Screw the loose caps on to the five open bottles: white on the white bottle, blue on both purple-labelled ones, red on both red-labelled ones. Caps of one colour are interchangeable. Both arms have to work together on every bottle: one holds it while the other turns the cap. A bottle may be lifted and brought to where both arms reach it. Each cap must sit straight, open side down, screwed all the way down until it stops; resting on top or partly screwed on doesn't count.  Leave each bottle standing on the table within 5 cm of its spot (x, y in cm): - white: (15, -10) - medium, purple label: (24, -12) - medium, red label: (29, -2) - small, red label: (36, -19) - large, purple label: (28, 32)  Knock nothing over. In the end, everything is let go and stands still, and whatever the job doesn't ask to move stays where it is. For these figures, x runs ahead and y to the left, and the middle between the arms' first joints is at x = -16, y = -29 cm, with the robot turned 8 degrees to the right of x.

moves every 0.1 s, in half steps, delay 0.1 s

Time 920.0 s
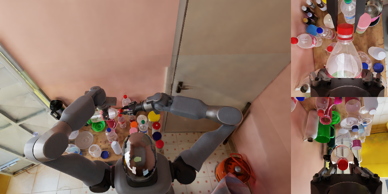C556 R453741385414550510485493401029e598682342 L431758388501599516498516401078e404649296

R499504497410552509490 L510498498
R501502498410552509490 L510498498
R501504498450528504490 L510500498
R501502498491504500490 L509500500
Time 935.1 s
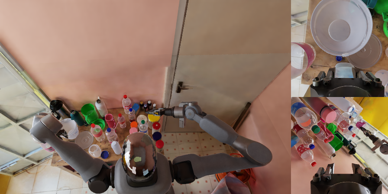C556 R497744385414543526450436441044e626704302 L337811363506600495598495521042e385673324

L493520497502492505500e526508540
L496522494498492504500e535512553
L493518490496494505500
L494516495501494503500
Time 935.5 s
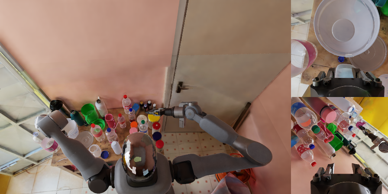C556 R497744385414543526450436441044e626704302 L336814362503600496596498527042e388675331

L495514496501494503500e524512535
L496516494499494502500e530516545
L494514493498496504500
L496508494
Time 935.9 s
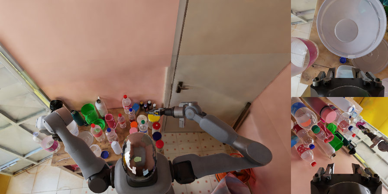C556 R497744385414543526450436441044e626704302 L335817362501600497595500531042e392677336

L501504498e508504510
Le508504510
hold
hold
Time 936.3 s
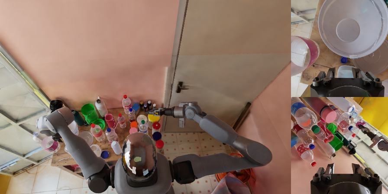C556 R497744385414543526450436441044e626704302 L335818361500600497595500532042e392678338

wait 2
L504524500
L505550498498500499500
L509566495496500498500
L504564495e491548529
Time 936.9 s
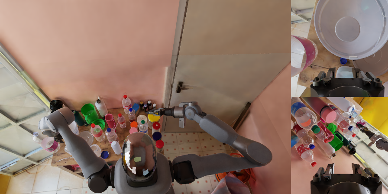C556 R497744385414543526450436441044e626704302 L336825361501600496595500532042e391682340

L503562499498502499500e490546526
L502564496
L500538500
L500532496
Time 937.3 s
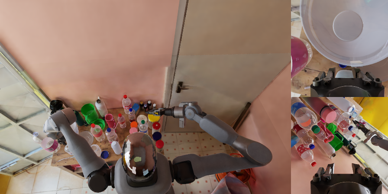C556 R497744385414543526450436441044e626704302 L336837361501600495595500531042e389690344

L497536501
L502540496
L500522500
L500518500e484510493
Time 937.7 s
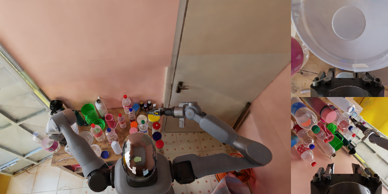C556 R497744385414543526450436441044e626704302 L337843360501600495595500531042e387695345

L497520501e483510490
L501520498
L500516500
L500516500
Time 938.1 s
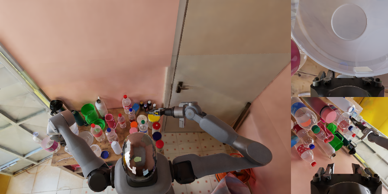C556 R497744385414543526450436441044e626704302 L337847360501600495595500531042e385697345

L498516499
L498516499
L498512499e485506489
L499506502e487502490
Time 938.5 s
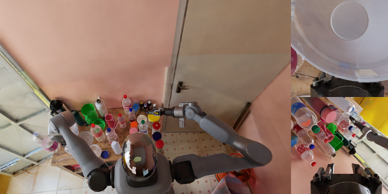C556 R497744385414543526450436441044e626704302 L337850360501600495595500531042e384699345

hold
L498498504
hold
hold
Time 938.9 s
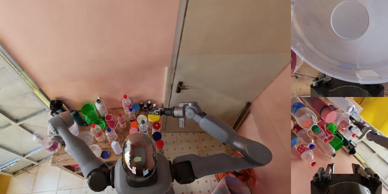C556 R497744385414543526450436441044e626704302 L337851360501600495595500531042e382700344

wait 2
L500500500500498500470
L500500500500500500470
L501500503500500500479
L501500503500500500484
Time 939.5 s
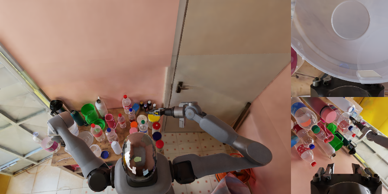C556 R497744385414543526450436441044e626704303 L336850360501600495595501531029e382699344

L502500501500500500484
L500500500500500500484
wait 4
R490502498496498505500 L499470502
R479502497490494508500 L499440502
R477506498485494509500 L499426506
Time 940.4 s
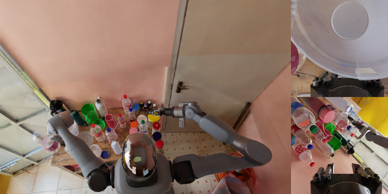C556 R496744384412541524453434442044e625703304 L336847360501600495595500531029e383697343

R486506502491498505500 L501452503
R485506500491498505500e483464518 L502452501
R479502497488496508500e477456527 L503438499
R478508499485496509500 L501426507
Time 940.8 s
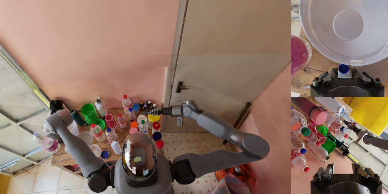C556 R492744384409538518459427446044e622696308 L336835361501600495595500531029e386688341

R487506500490498507500 L503452503
R485506500491496505500 L511454501503504497490
R477502498488494508500 L520444500505508494490e532462493
R477504498487496509500 L521430507510508493490e540456494
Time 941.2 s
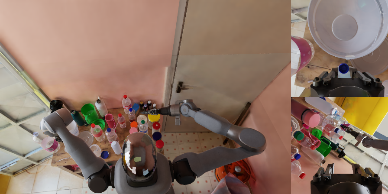C556 R488745383407534512464420451044e619691314 L338823362503600497596498529029e390680337

R485504500491498505500 L514456502505506498490
R483504499491496505500e479478528 L522462499507508494490
R477502498487494509500e474478537 L540454503511514490490
R477508498485496509500 L542442508516516490490
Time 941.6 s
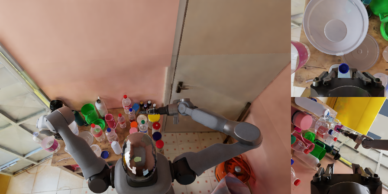C556 R483745383405530507471415456044e615688320 L343813363507600502597493522029e395672335

R472508498484496510500 L551448508517518488490e517458464
R469504497483494512500 L557454506517518486490e512462459
R477508498486494507500 L545466503514514489490
R477506498488494508500 L547464504514516489490
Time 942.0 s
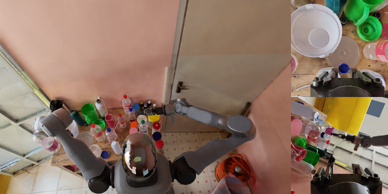C556 R478746382403523500479409465044e610686329 L353802365516598513598483507029e398664327

R470504497484494510500 L555460505517520488490
R475506497485496509500 L544466505514514489490
R475506497485494509500 L545466503514514489490
R471504496483494512500 L552460506517518486490
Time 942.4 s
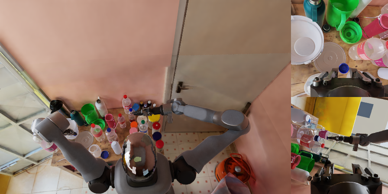C556 R473746382401516495486404474044e606687337 L363795367526594520597475493029e398659319

R477506498487496509500 L546466506514516489490
R475506497487494509500 L544468505514516489490e488488455
R470504497484494510500e464506545 L555460505517518486490e485488447
R475508497486494507500e467504538 L547464508517514488490
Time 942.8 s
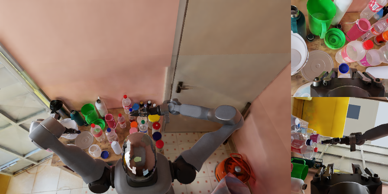C556 R467746381401507489495402483044e601689345 L372787368537589526592468477029e397656311

R475506497485494509500 L547464508514516489490
R470504497483494512500 L556460508517520486490
R476506495487494509500 L547466508516516490490
R475506497485496509500 L547466504514516489490
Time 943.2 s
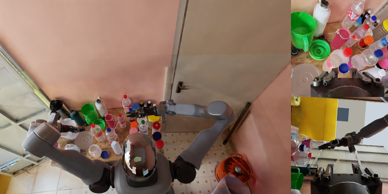C556 R462747380401498485503400494044e595692352 L382779370548582531586464462029e396655303

R470504497482494510500 L557458506517520486490
R474506495485494509500 L545466507514516489490e480504462
R476504500487496509500 L545466507514516489490e476506461
R472504498484494510500 L556458508517520486490
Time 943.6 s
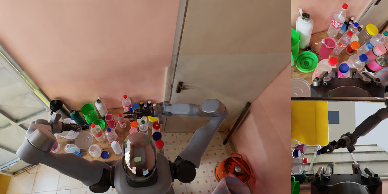C556 R457747380402490482510401504044e589696359 L392772371558575533577462448029e393655297

R474506495487494509500e463516532 L546464506516516490490
R475504497487494509500e462518531 L546464506514516489490
R470506497484494510500 L554458507517520486490e468518463
R475506497485496509500 L545466507514516489490e467520463
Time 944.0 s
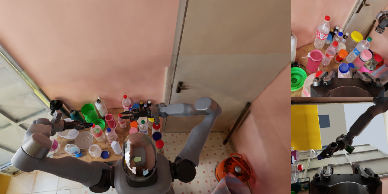C556 R452748379404480479517403515044e583701365 L403764372568565532566463435029e390656291

R473504496485494509500 L547462508515516487490
R467500496483494512500 L554456507517520486490
R469504495487494509500 L544464505516516490490
R469502495489496506500 L544464505516516490490e468526474
